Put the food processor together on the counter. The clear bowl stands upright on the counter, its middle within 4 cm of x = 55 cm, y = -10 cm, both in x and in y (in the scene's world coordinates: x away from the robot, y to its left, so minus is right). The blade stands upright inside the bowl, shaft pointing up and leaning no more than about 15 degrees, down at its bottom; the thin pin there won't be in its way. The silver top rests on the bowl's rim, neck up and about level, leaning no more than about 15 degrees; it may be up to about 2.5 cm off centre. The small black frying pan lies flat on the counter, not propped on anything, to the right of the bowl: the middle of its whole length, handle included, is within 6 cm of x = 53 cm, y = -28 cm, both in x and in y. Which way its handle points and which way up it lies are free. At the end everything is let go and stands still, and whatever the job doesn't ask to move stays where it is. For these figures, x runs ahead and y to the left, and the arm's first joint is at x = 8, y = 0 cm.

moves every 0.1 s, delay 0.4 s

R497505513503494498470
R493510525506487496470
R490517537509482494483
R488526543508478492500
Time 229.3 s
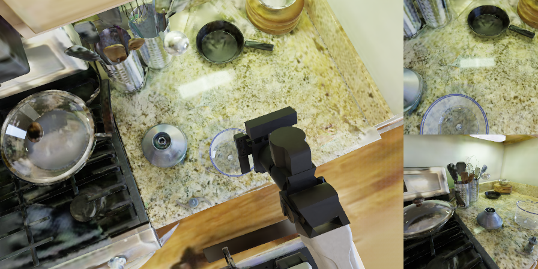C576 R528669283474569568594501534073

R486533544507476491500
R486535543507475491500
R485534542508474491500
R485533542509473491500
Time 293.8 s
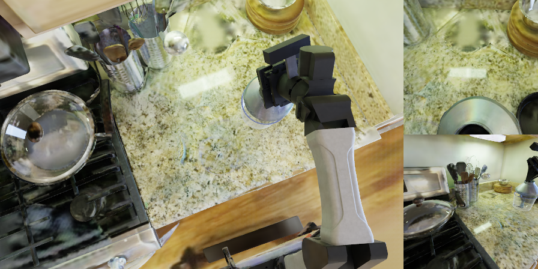C576 R539674320470572563591500542053

R496516498
R496515497
R497514495
R497513494
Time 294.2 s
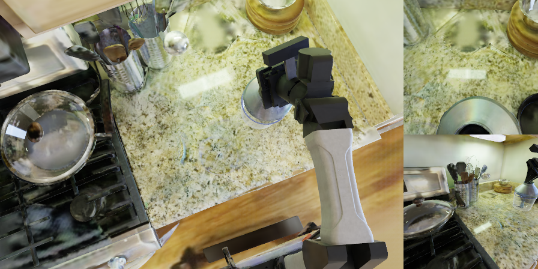C576 R539675321470571564591500542053

R497511494
R497511496
R497511497497502500490
R497511497497502500490
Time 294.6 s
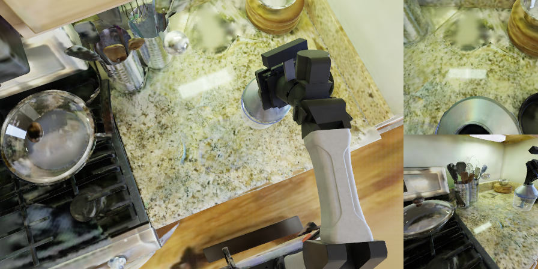C576 R539677321470571564591500542053

R497512496497502500490
R497512496497502500490
R497510496497502500490
R497510496496501499490
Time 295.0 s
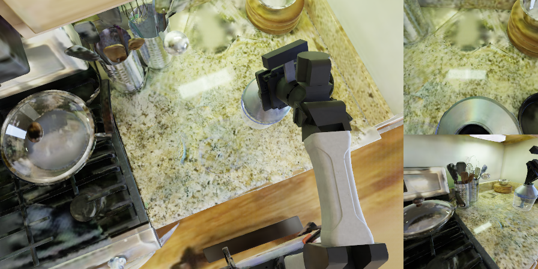C576 R539677321470570565591500542053

R498510497496501500490
R498510497496500500490
R499510497496500500490
R498509497497499500490
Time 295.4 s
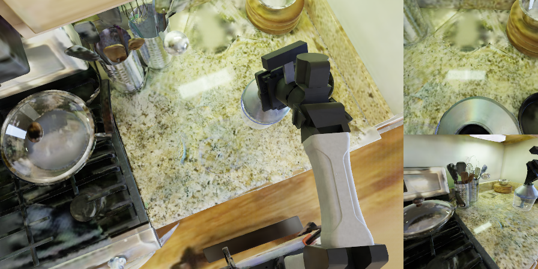C576 R539677320471570565591499541053

R499509497497499500490
R499509497497499500490
R499509497497499500490
R499509496496499500490
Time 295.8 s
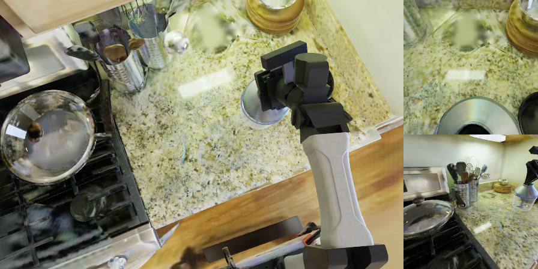C576 R539677320472570566592499540053

R499509496496499500522
R499509496496499500522
R499509496496499500521
R500506498
R501503500
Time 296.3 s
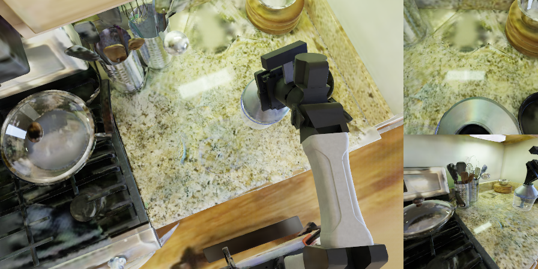C576 R539677321472570566592499540053

R501503499
R501503499
R503490495
R505478491
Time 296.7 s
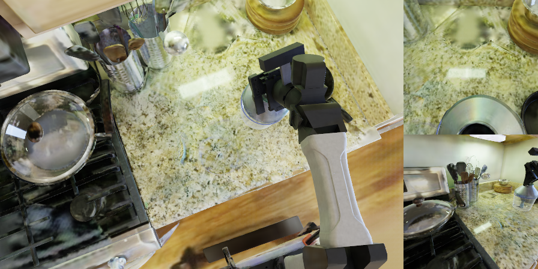C576 R538678320471571564591500541075

R509465481
R512453473
R518446466504500500500
R522440461506500499500
R518445470509500499500
R512452483511500499500
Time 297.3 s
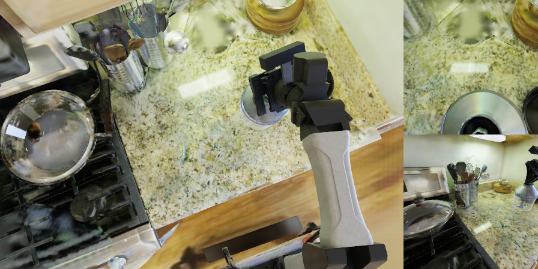C576 R538676317471575560591503541074

R507465493511499499500
R506474498510499498500
R506474501510499498500
R507474502511500498500
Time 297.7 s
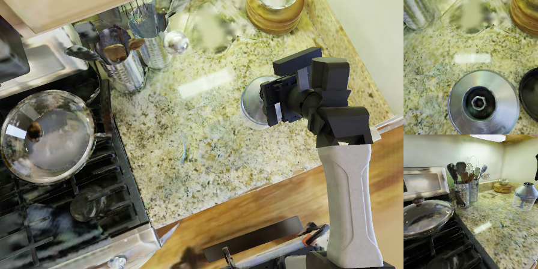C576 R543667306470577557591505540074

R506475502510500498500
R505477502509500499500
R503484504507500499500
R502494505504500499500
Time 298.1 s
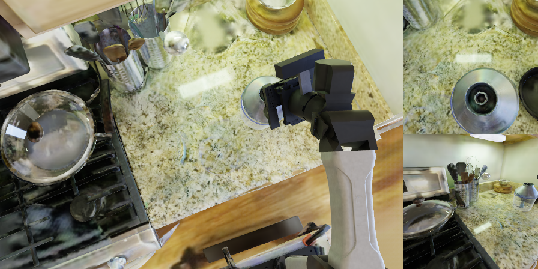C576 R543667305470577557591505541074

R501501506
R500503505
R500504504
R500504503
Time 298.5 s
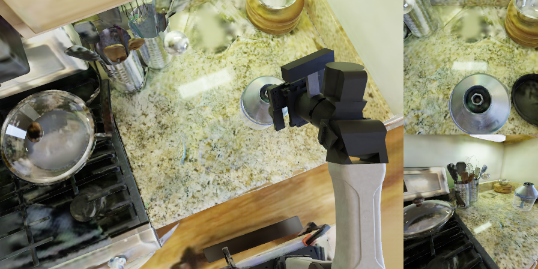C576 R544660305470572562591501542074

R500505502
R500505501
R500505501
R500506501
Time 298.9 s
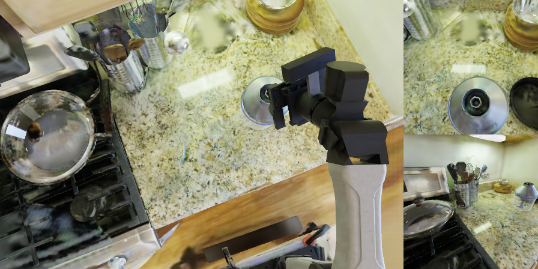C576 R544659306470571564591500542074

R500505501
R500505501
R501505501
R500505500
R500504500
R500502499
R500502499
R500502499
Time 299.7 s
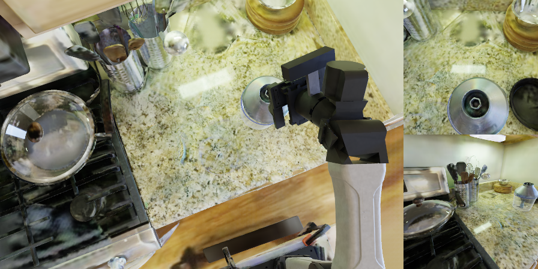C576 R544660306470571563591500542074

R500502499
R500502499
R500502499
R500502499
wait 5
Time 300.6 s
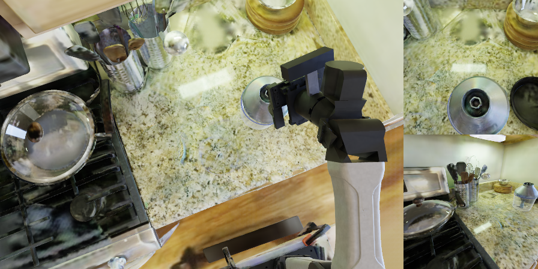C576 R544660306470572563591501542074

done
